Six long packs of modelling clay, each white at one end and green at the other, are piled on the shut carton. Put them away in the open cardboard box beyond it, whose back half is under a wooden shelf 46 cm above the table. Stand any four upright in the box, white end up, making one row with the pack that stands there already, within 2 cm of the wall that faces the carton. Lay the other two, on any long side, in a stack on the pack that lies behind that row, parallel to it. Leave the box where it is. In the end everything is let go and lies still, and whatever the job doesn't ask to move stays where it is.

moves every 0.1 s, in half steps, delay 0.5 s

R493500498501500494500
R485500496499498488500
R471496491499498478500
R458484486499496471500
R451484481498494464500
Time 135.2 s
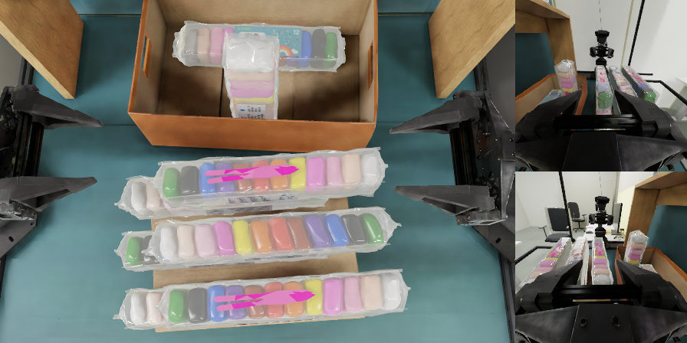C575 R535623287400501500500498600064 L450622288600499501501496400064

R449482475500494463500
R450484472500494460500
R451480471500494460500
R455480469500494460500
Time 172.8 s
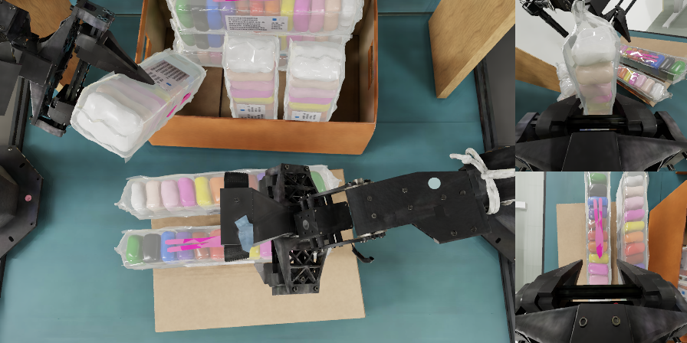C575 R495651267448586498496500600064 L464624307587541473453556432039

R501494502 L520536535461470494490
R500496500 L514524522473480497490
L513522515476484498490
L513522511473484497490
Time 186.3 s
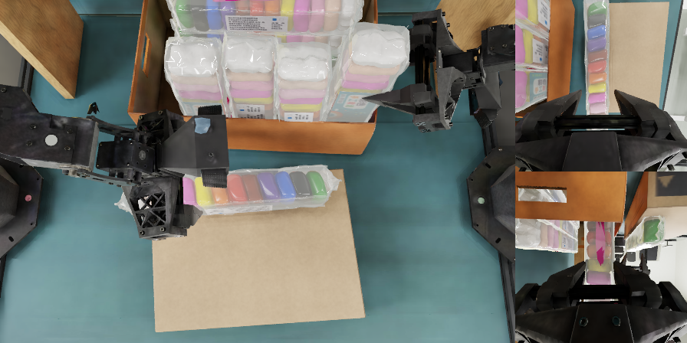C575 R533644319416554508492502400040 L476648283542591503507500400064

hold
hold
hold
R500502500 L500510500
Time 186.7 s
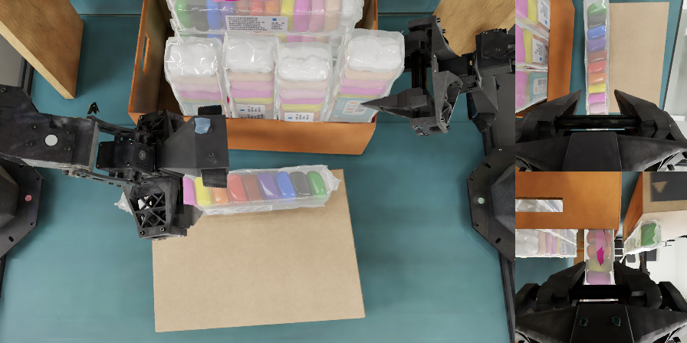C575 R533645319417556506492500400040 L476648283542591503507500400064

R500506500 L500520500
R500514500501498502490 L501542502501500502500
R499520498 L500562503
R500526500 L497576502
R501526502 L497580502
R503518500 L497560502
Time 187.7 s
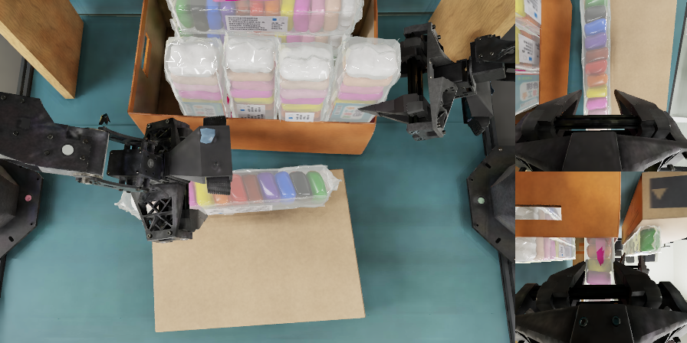C575 R533650318417555506494501400040 L477658283543590503506500400064

R503508500500500497525 L494518502501498504460
R503506500500500497521 L494516502501498504460
R503502500 L494514502501496504460
R504498499 L494504502500496503462
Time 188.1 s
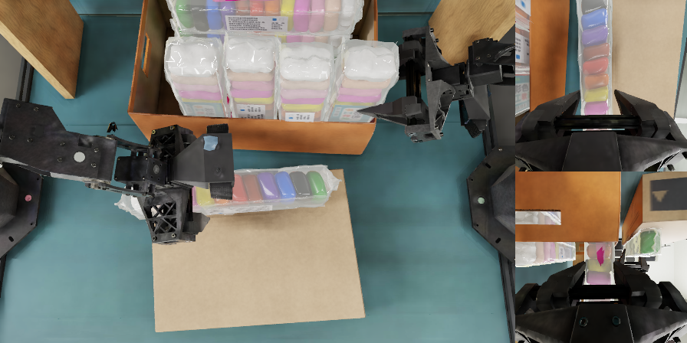C575 R533650318416554506493501400040 L477661283543590503506500400064

R506496498 L494496502500498503462
R512488499 L496474501500498503462
R516484498 L496454501
R521480502 L501434502
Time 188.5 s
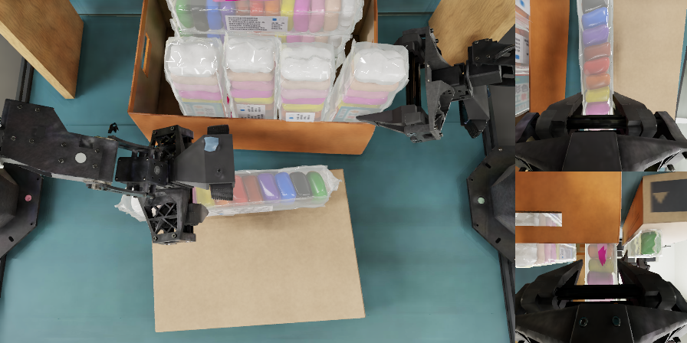C575 R533651319417555506493501400063 L477661284542590503506501400039

R521480502 L506426501
R514484502 L507442500
R514484502 L506450501
R515482504 L506452501
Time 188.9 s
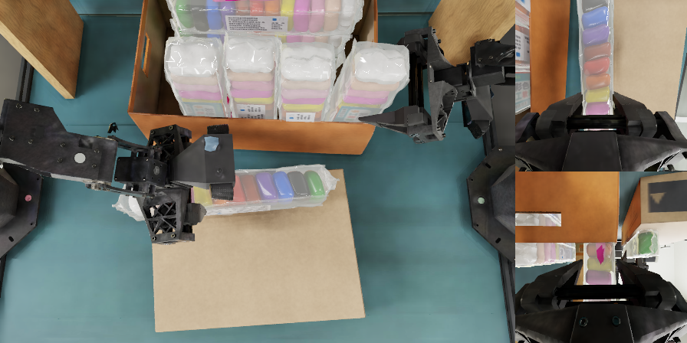C575 R534650318417556506493500400064 L476660284539592504507502400039

R515480504 L506450501
R524472505 L507448500
R530462503 L506448501
R522468506 L506458501
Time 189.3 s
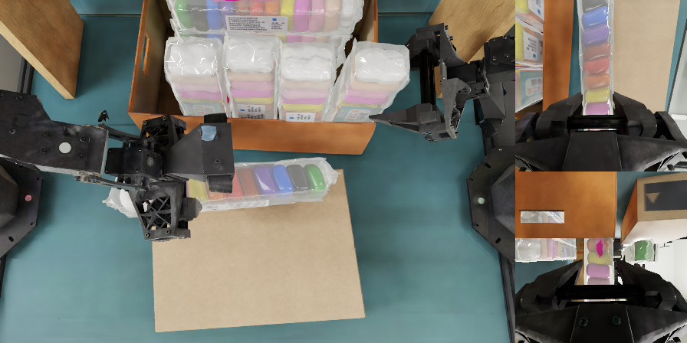C575 R537648317417556506493500400064 L476653284539592504507501400039

R510480507 L506470501
R501490504 L506480501
R499490506 L504482499
R499490506 L506482501
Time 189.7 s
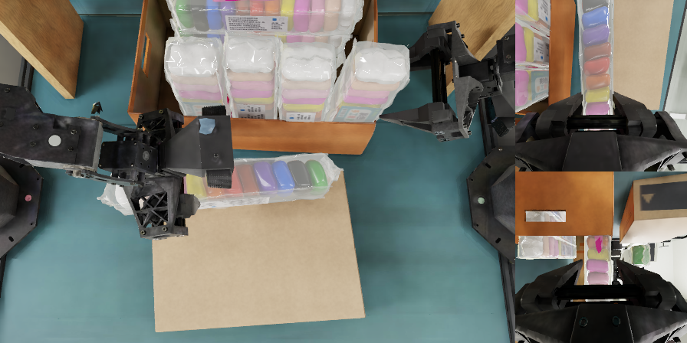C575 R541644317417556505493500400064 L476646284538592504507501400039

R499490506 L504484499
R499492506 L503490500
R501496504 L501496502
hold
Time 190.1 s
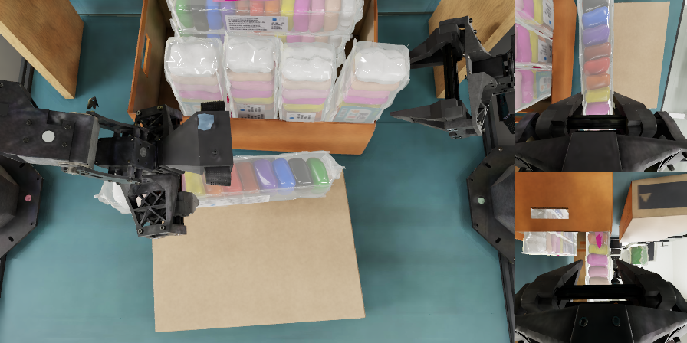C575 R543643317417556505494500400064 L476644284539592504507501400039

hold
hold
hold
R503490498 L497492500496496498490
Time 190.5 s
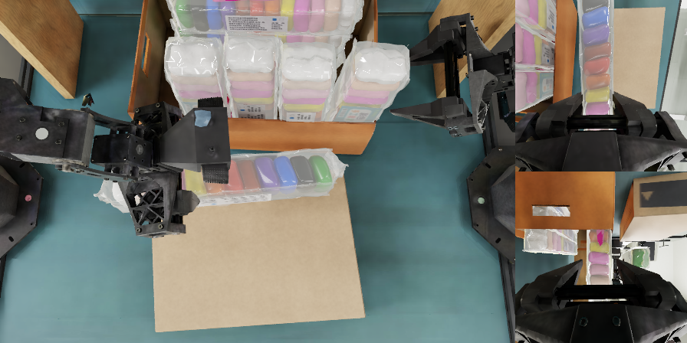C575 R543642318417556506493501400064 L476643284541591504507501400039

R509480496 L494484499491494494490
R519460489 L489466495482486489490
R527444485 L484456492475482483490
R524432475 L478450491469478481490
R520428466 L474452492466476480490
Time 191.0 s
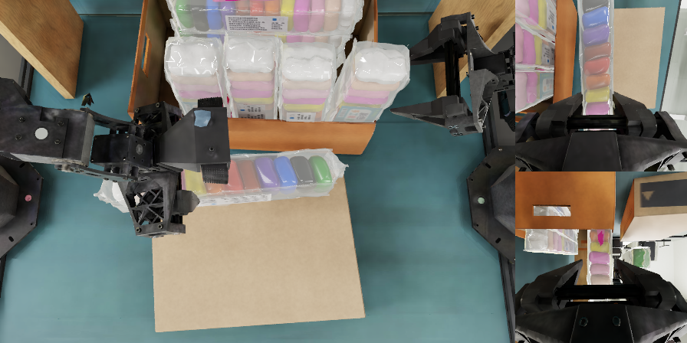C575 R543642318417556506493501400064 L476642284541591503507501400039

R510426453 L474452495464474482490
R503426443 L475454493464474482490
R499454458 L476458495465474483490
R497482480 L476462495464476484490
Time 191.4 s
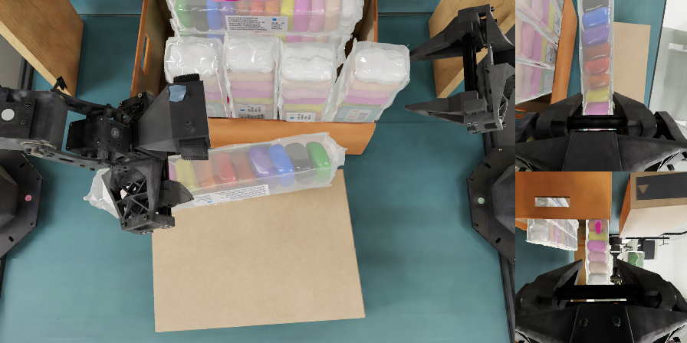C575 R546634316417555506493500400064 L475634283549587497513489402039

L479468498464476484490
L481472504462474486490
L483474507463474487490
L483478510463474487490
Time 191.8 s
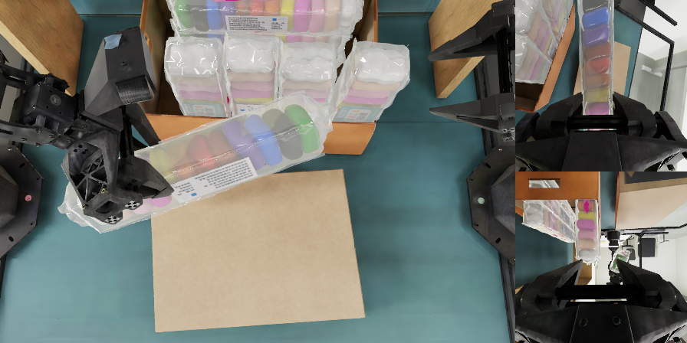C575 R548620307417555506493501400064 L470621282563576487526464410039

L484482512463474487490
L486486515462474488490
L487490519463474490490
L488492521461474491490
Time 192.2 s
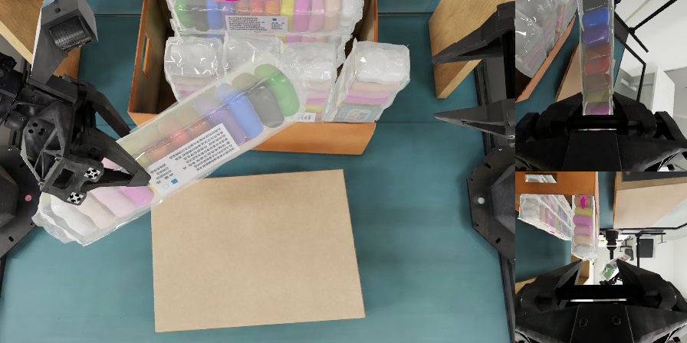C575 R548620307417556507493502400064 L467613282573566482532445423039

L488494521460474490490
L489496523460474490490
L491498524461474491490
L492498526460474492490
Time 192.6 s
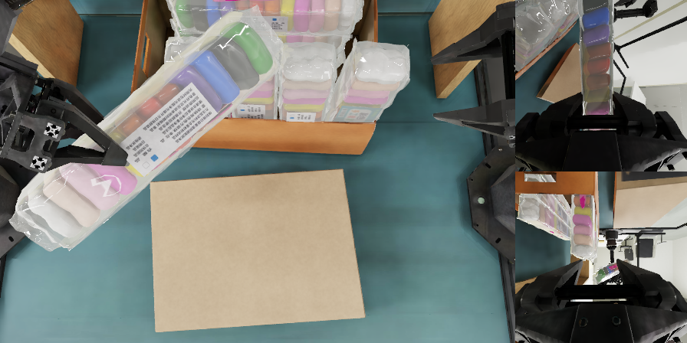C575 R548620307417556507493501400064 L462605285583552482535424445039

L493502528460474492490
L493504530460474492490
L493506530458476491490
L491508532457476492490
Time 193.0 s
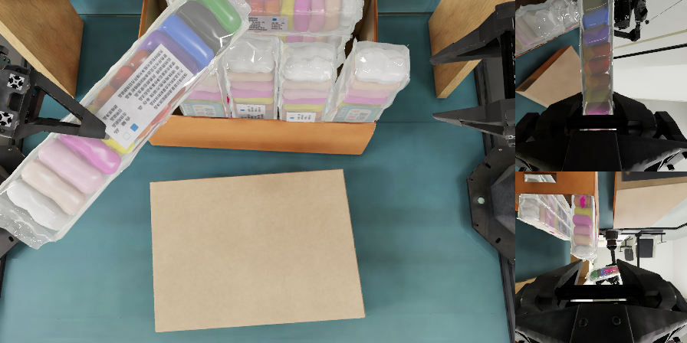C575 R548620307417556507493501400064 L459600289590540485534411469039

L492510533457476492490
L490510534457476492490
L492512536457478492490
L493514538457478492490
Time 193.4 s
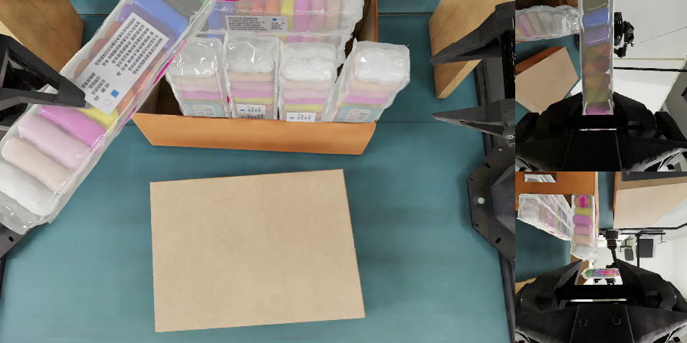C575 R548620307417556507493501400064 L456596293595529491529404495039

L493518538455478493490
L493522538454480492490
L497528540454480492490
L500532540452480493490
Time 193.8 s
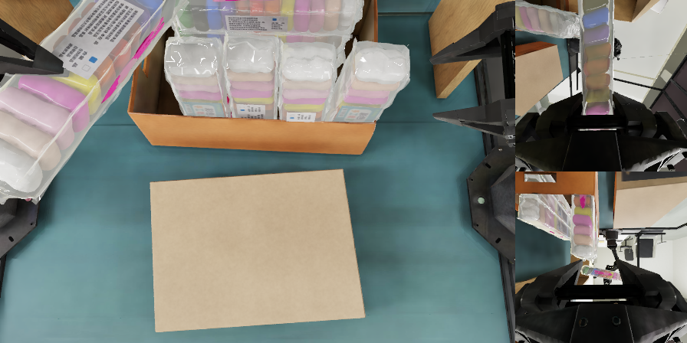C575 R548620307417556507493501400064 L452593298598519499519404521039

L504538539452482496490
L507544540450484497490
L511556542449486498490
L515562544448486501490
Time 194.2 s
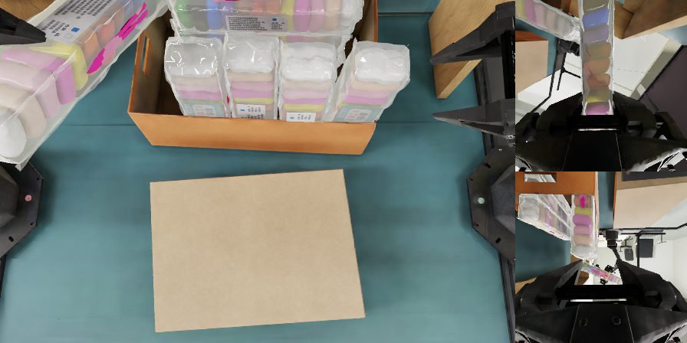C575 R548620307417556507493501400064 L449592304599511508506411545039

L522578543445488506490
L526588543444490509490
L530598540447492512490
L530604537448494513490
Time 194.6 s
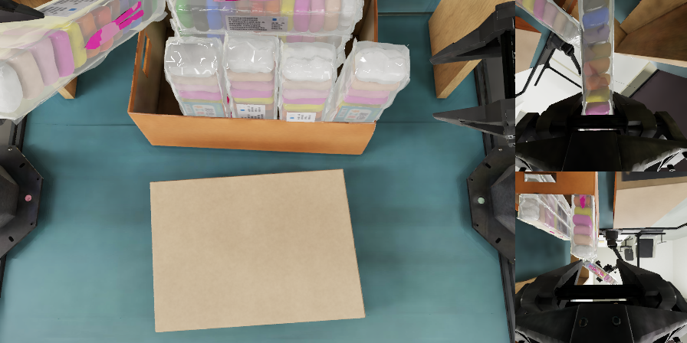C575 R548620307417556507493501400064 L448594309599508515497423564039

L523584525461496511490
L521586522462498513490
L523594518459500515490
L521594519462500516490
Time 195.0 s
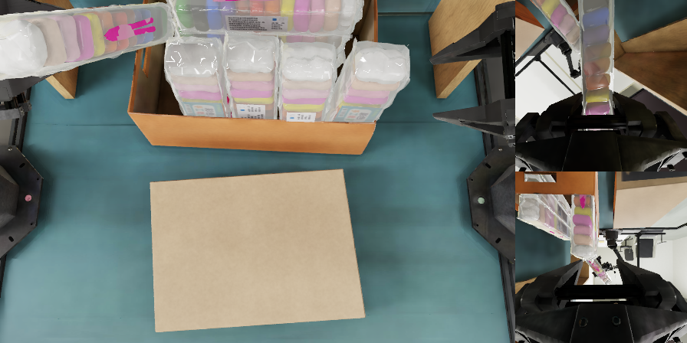C575 R548620307417556507493501400064 L450602316597512519492443582039

L519596513462502516490
L517598510460502517490
L516596508462502516490
L510572503471502511490
